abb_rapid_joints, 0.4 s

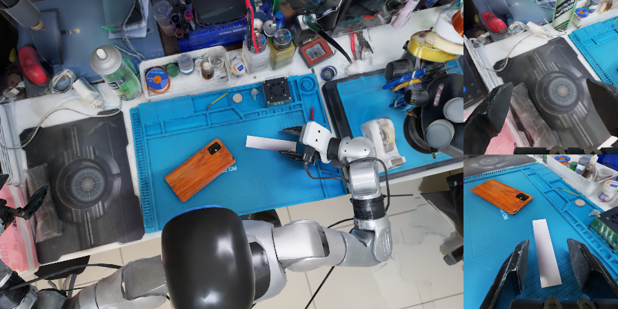R joints 13 -48 -30 -26 32 28 71, 215 -191 57, 45 77 -45, 86 -51 -1, 43. L joints 18 82 64 5 -29 54 -85, 231 350 151, 69 -41 -60, -48 -88 5, 82. Camera 56 -35 850, 19 -4 -98, -23 -97 -1
T_ROB_R: MoveAbsJ [13.2,-48.5,-29.9,-25.6,32.5,28.3,71.5], vmax, fine, tool0;
T_ROB_R: g_MoveTo 43.1;
T_ROB_L: MoveAbsJ [18.5,82.3,63.9,4.8,-28.7,54.1,-84.7], vmax, fine, tool0;
T_ROB_L: g_MoveTo 82.2;

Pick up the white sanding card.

T_ROB_R: MoveAbsJ [4.8,-49.7,-14.0,-13.2,26.8,15.2,74.2], vmax, fine, tool0;
T_ROB_R: g_MoveTo 42.1;
